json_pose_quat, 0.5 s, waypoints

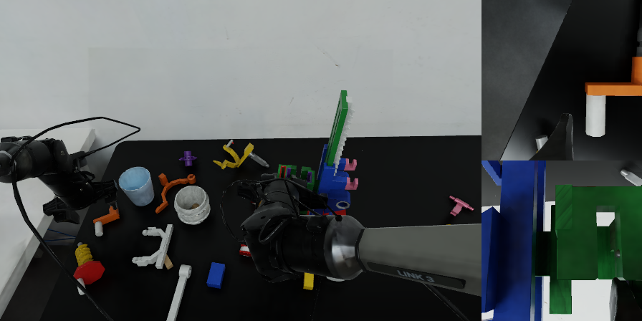R 364 -35 203, 84 -17 -52, 20 98 1, 23. L 404 380 72, 17 3 -98, 39 -92 4, 78. Camera 20 25 635, 68 3 -73, -1 -100 -4
{"right": {"position": [0.364, -0.035, 0.203], "rotation": [0.488, 0.090, 0.867, -0.047], "gripper": 0.023}, "left": {"position": [0.404, 0.380, 0.072], "rotation": [0.003, 0.975, 0.202, 0.089], "gripper": 0.078}}

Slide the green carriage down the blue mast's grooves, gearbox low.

{"right": {"position": [0.363, -0.037, 0.185], "rotation": [0.484, 0.094, 0.869, -0.045], "gripper": 0.000}, "left": {"position": [0.404, 0.380, 0.073], "gripper": 0.079}}
